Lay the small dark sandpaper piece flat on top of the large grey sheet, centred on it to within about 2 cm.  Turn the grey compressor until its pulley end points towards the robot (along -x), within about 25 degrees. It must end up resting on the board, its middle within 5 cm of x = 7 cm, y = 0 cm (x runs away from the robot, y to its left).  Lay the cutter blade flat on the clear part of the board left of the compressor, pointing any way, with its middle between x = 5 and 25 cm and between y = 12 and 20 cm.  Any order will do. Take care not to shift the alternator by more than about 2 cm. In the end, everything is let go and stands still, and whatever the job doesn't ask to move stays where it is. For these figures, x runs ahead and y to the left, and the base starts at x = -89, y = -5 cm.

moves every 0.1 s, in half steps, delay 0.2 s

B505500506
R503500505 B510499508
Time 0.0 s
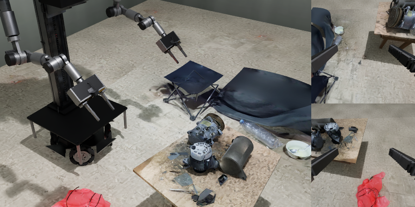C535 R443733563562566457441502419092e337696634 L542752736561568460443503418093e439698812 E500552

R503500505 L502496499 B515499510
L502496499 B518499512
B519498512
B518498512
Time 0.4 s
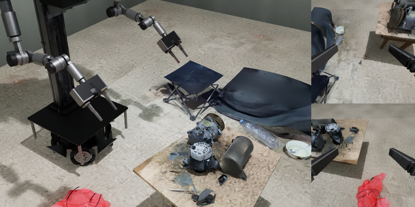C535 R448733563562566458443502418092e341696632 L545752737562568461444503417093e440698812 E500552

B518498513
B518498513
B518498512
B519497512
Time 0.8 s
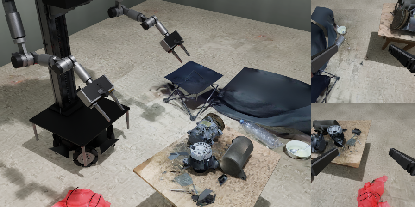C535 R458733562564566460445502416092e348696628 L549752739563568462447503415093e443698810 E500552

B519497512
B519497513
B518497513
B518498513
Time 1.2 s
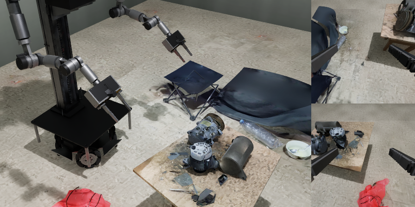C535 R467733561565566461447502415092e355696625 L553752741564568464449503414093e445698809 E500552

B518498513
B518498513
B519498512
B519498512
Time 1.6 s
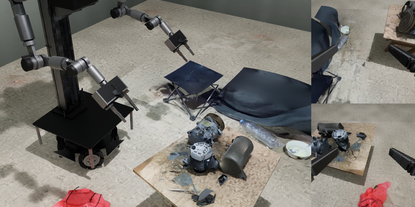C535 R474733561566566463449502414092e361696622 L557752742564568466451503413093e446698808 E500552

B519498512
B518498513
B518498513
B518498513
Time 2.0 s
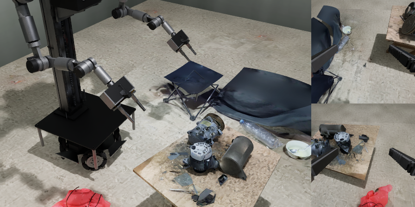C535 R484733560567566465452502412092e369696618 L561752744565568467453503412093e449698807 E500552

B518498513
B519499512
B519499512
B519499512
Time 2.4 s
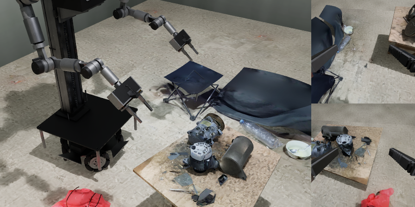C535 R492733560567566467454502411092e376696615 L564752746566568469456503410093e451698806 E500552

B519499512
B518500513
B518500513
B518500513
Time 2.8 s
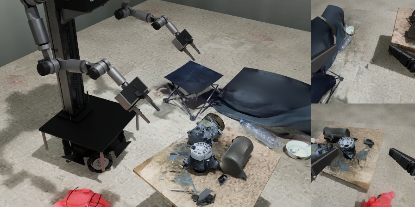C535 R499733560568566468456502410092e382696612 L568752747567568471458503409093e453698805 E500552

B519500512
B519500512
B519500512
B519500513
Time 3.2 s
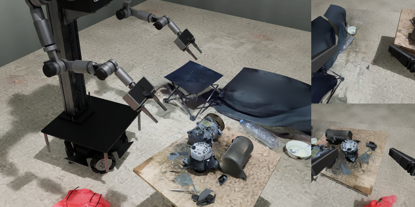C535 R508733561569566470458502409092e389696609 L571752749568568472460503408093e455698804 E500552

B519499513
B519499513
B519499513
B519500512
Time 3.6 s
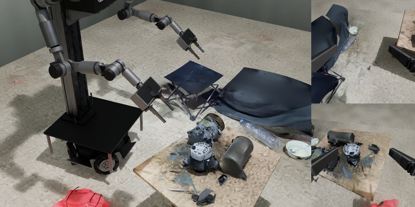C535 R517733561570566472461502408092e397696607 L575752751568568474462503407093e457698803 E500552

B518500512
B518500513
B518500513
B519500513
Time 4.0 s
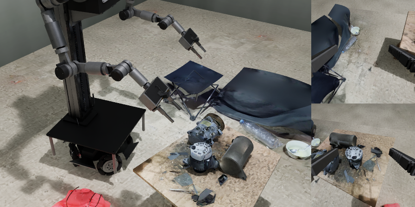C535 R526733562571566474464502407092e405696604 L579752754569568476465503406093e460698802 E500552

B519500512
B519500512
B519499513
B519499513
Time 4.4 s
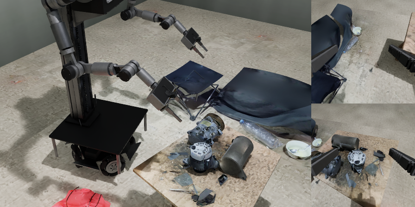C535 R534733563571566475466502406092e412696602 L582752756570568478467503406093e462698801 E500552

B519499513
B519500513
B519500512
B519500512
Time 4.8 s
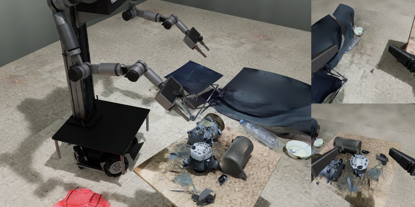C535 R542733564572566477468502405092e419696600 L585752758570568480470503405093e464698800 E500552

B519500512
B519500512
B518500513
B518500513
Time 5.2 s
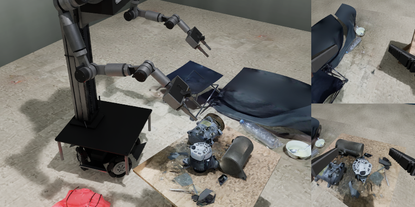C535 R551733566572566479471502404092e428696599 L589752761571568481472503404093e467698800 E500552

B518499513
B519499513
B519499512
B519500512
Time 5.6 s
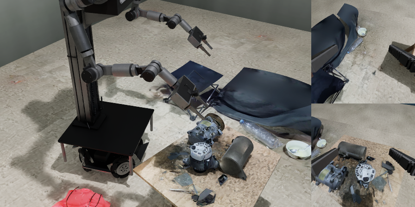C535 R560733567573566481473502404092e435696597 L592752764571568483475503403093e469698799 E500552

B519500512
B519500513
B519500513
B519499513
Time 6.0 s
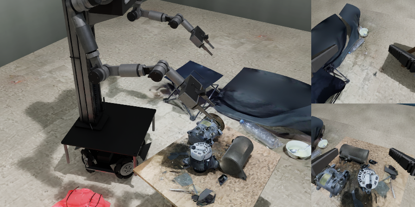C535 R568733569573566483476502403092e443696596 L596752766572568485477503403093e471698799 E500552

B519499512
B519499512
B519500512
B519500512
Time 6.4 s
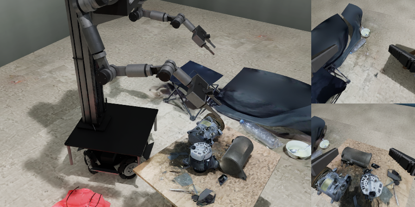C535 R576733571574566485478502402092e450696594 L599752769572568487480503402093e474698798 E500552

B519500513
B519499513
B519499513
B519499513
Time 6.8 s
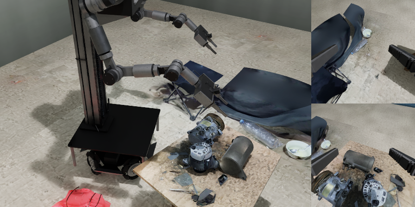C535 R584733573574566487481502402092e457696594 L602752772572568489482503402093e476698798 E500552

B519500512
B519500512
B519500512
B519499513
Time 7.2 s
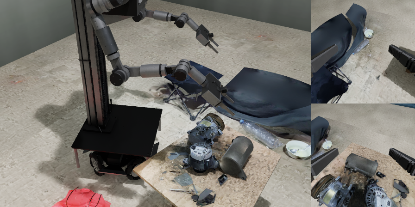C535 R592733576574566488483502401092e465696593 L605752774572568491485503401093e478698797 E500552

B519499513
B519499513
B519500513
B519500512
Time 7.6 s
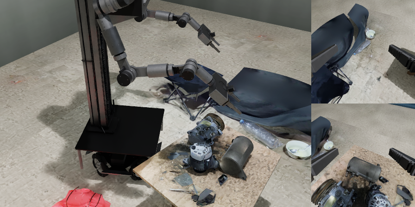C535 R601733579575566491486502401092e473696592 L608752778573568493488503401093e481698797 E500552

B519500513
B519499513
B519499513
B519499512
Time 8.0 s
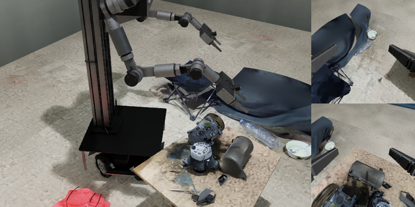C535 R608733581575566492488502401092e480696592 L611752781573568494490503401093e483698797 E500552

B519499512
B519500512
B519500513
B519500513
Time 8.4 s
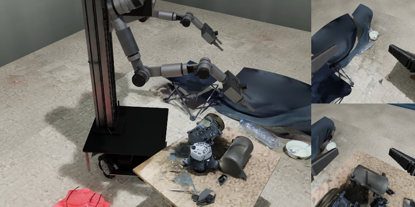C535 R616733584575566494491502400092e488696591 L613752783573568496492503400093e486698796 E500552

B519499513
B519499513
B519499513
B519499512
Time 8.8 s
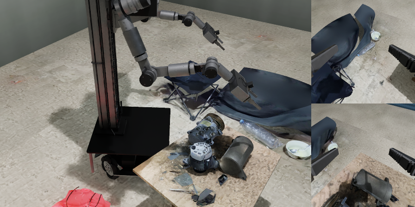C535 R625733588575566496494502400092e497696592 L616752787573568498495503400093e488698796 E500552

B519499512
B518499512
B518500512
B519500513
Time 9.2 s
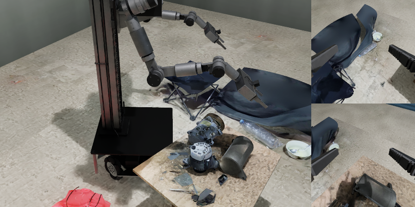C535 R632733592575566498496502400092e504696592 L619752790573568500498503400093e491698796 E500552

B519500513
B519499513
B519499513
B519499512
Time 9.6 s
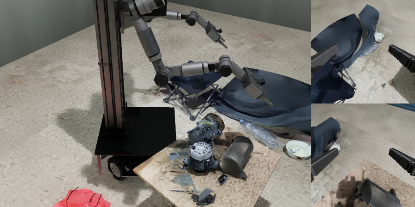C535 R639733595575566500499502400092e511696592 L621752793573568502500503400093e493698796 E500552

B519499512
B519499512
B519499512
B519499513
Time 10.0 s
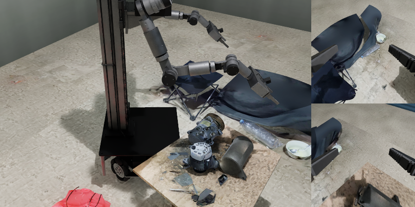C535 R648733599575566502501502400092e519696593 L624752797573568504503503400093e495698796 E500552

B519499513
B519499513
B519500513
B519500512
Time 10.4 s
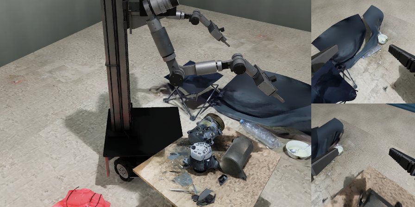C535 R654733603575566504504502400092e526696593 L626752800573568506505503400093e497698796 E500552

B519500512
B519499512
B519499513
B519499513
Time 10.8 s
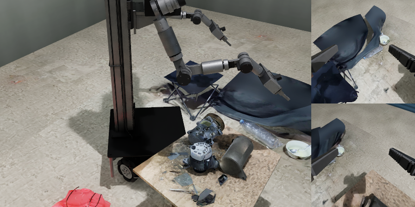C535 R661733607575566506506502400092e534696594 L628752803573568508508503400093e500698797 E500552

B519499513
B519499513
B519499512
B519499512
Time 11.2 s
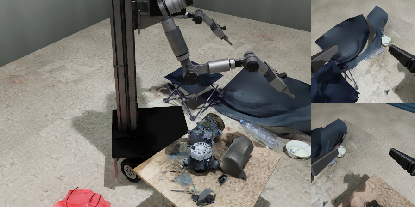C535 R669733612575566508509502400092e541696595 L630752807572568509511503401093e502698797 E500552

B519499512
B519499513
B519499513
B519499513
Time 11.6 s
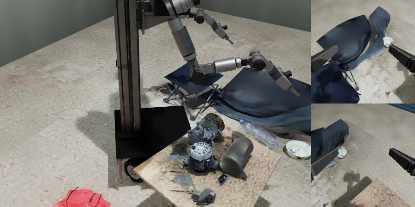C535 R677733617575566510512502401092e550696597 L633752811572568511513503401093e505698797 E500552

B519499513
B519499512
B519499512
B519499512
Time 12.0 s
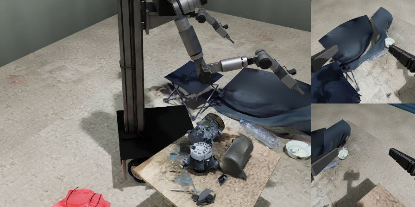C535 R684733622574566512514502401092e557696598 L635752815572568513516503401093e507698797 E500552

B519499513
B519499513
B519499513
B514500509
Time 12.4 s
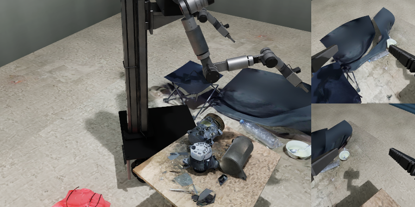C535 R690733626574566514517502401092e564696600 L636752818572568515518503402093e509698798 E500552

B509500505
hold
hold
hold
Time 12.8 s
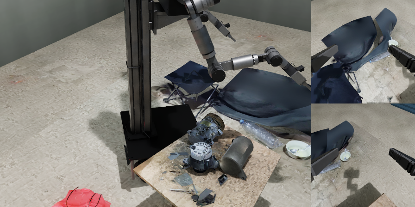C535 R694733629574566515518502402092e568696601 L637752820571568516520503402093e511698798 E500552

hold
R495502505498496502500e498500498
R480510521487486502500e495500493
R458522541477472504500e489502486
R434536557468458506500e483502480
R408552564460448508500e479502473
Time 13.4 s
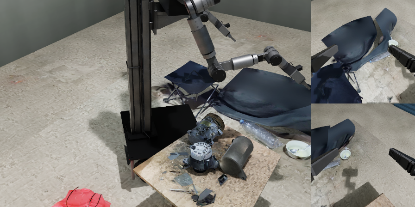C535 R688736636570569518534490406092e567696599 L637752820571568516520503402093e511698798 E500552

R383564569453438509500e476502467
R358576568451428511500e472500464
R330588559448420514500e471500460
R308590542448416516500e471496458
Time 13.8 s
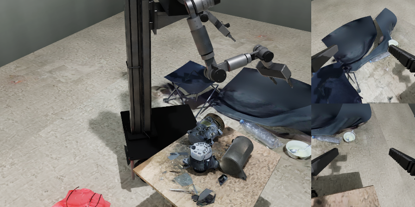C535 R665749650557579522570468436092e563696593 L637752820571568516520503402093e511698798 E500552

R291590525450412519500e470494455
R284584503453412520500e471492458
R283572483459414521500e472490456
R289560465463418521500e473490458
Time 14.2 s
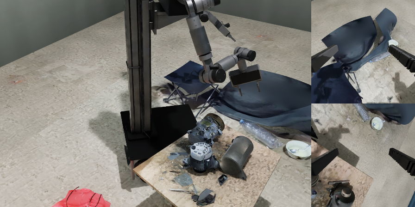C535 R615770655528595517594470516092e556695583 L637752820571568516520503402093e511698798 E500552

R302546451469424523500e477488463
R329532448475434522500e480488468
R361520449480446519500e485490475
R400510458487460514500e489492482
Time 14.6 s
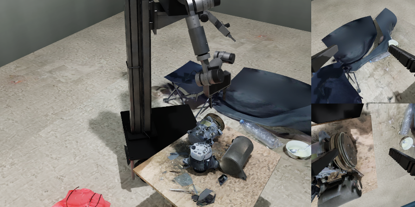C535 R579779647508600505576491564092e551694576 L637752820571568516520503402093e511698798 E500552

R442504474492478509500e494494489
R478500490497492504500e499498496
R496500499
hold
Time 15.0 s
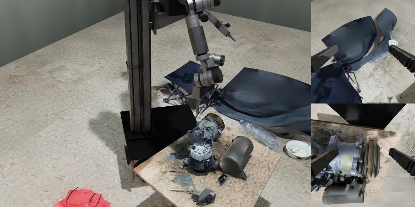C535 R564780641500600499563501578092e550692573 L637752820571568516520503402093e511698798 E500552

hold
hold
R487520504500502500460
R475542505500504500460
R473554505500504500460e455506520
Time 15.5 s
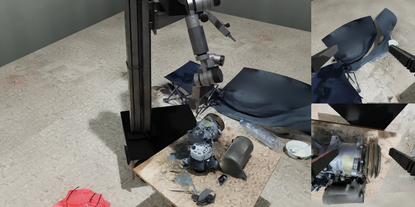C535 R563782641500600499563500578082e548693574 L637752820571568516520503402093e511698798 E500552

R476562506500504500471e452506525
R479554504500504500484
R490546500
R500542498
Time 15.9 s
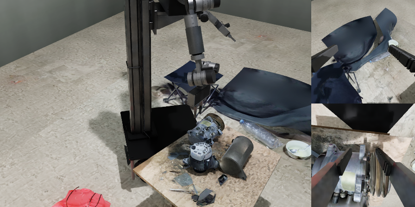C535 R558796642500600499565501576040e542694578 L637752820571568516520503402093e511698798 E500552

R503536496e480504519
R502528498e476502520
R500522502
R500516500
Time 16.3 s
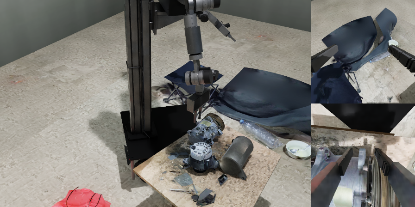C535 R558802642500600499565501576040e540695580 L637752820571568516520503402093e511698798 E500552

R502512500
R502510498
R502510498
R502508498e488500510
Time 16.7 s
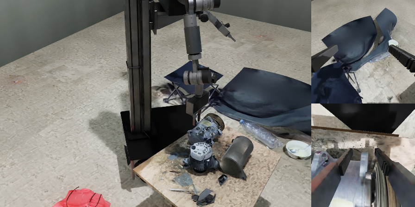C535 R558806641500600499565501576040e538695582 L637752820571568516520503402093e511698798 E500552

R502508498e486500509
R502508498
R502508498
R502504500
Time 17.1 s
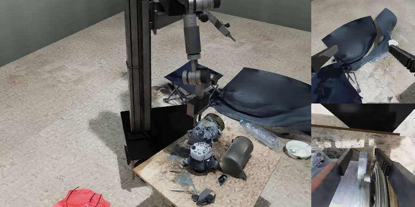C535 R559808641500600499565501576040e538695583 L637752820571568516520503402093e511698798 E500552

hold
hold
hold
R503500496500500500460
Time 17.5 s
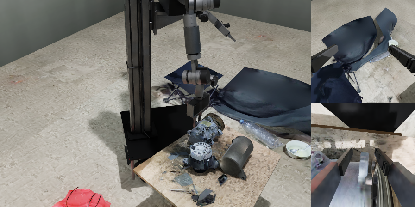C535 R559808641500600499565501576040e538695583 L637752820571568516520503402093e511698798 E500552

R507498495500500500460
R507498493500500500471
R507500493500500500484
R503500496500500500486
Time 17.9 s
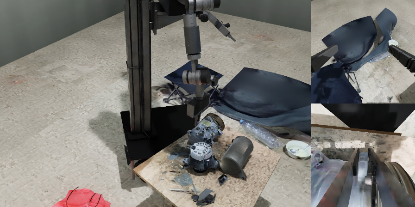C535 R559808641499600500566500576014e538695583 L637752820571568516520503402093e511698798 E500552

R502500498500498500486
R502500498498498500486
hold
hold
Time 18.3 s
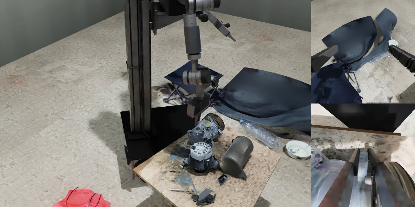C535 R559808641499600500565501576015e538695583 L637752820571568516520503402093e511698798 E500552

hold
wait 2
R495498503
R488496510
R483498515
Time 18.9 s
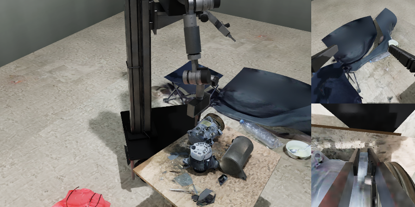C535 R559808641500600499565501576015e538696584 L637752820571568516520503402093e511698798 E500552

R480500517
R480498517
R478496518
R473496511502490502490
